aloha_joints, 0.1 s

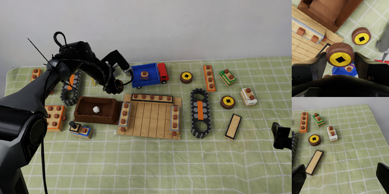R joints -32 43 -27 33 34 -39, 234 -353 203, 77 -9 -63, -12 -99 1, 100. L joints -10 119 -96 -19 57 53, 456 141 103, 20 -30 -93, 84 54 0, 51. Camera 13 -3 711, 54 5 -84, 1 -100 -5
[-0.174, 2.077, -1.678, -0.334, 0.991, 0.932, 0.51, -0.551, 0.746, -0.477, 0.573, 0.597, -0.687, 1.00]

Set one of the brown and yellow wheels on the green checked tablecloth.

[-0.262, 2.091, -1.711, -0.317, 1.015, 0.927, 0.38, -0.553, 0.748, -0.480, 0.577, 0.600, -0.690, 1.00]
